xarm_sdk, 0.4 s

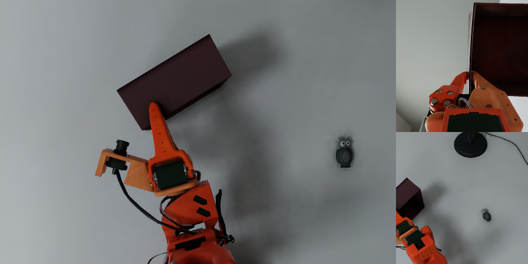R 222 70 128, 95 31 7, 7 2 -100, 3. Camera 190 33 606, 2 -2 -100, 2 -100 2
arm.set_servo_cartesian([222.4, 69.8, 127.8, -86.0, -0.3, -72.1])
arm.set_gripper_position(22)

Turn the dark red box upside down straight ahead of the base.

arm.set_servo_cartesian([226.4, 68.0, 116.9, -94.2, -0.3, -72.1])
arm.set_gripper_position(296)
